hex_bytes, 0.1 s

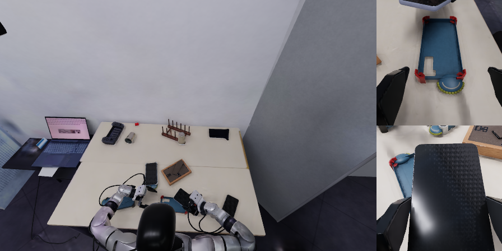R 17 960 349, -74 51 44, 54 6 84, 75. L -176 954 354, 90 43 -10, -10 -1 -99, 82. Camera 1036, 2 71 70, 100 -2 0

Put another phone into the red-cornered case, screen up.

8387CB87D89B7A776B46A800800800800800800000
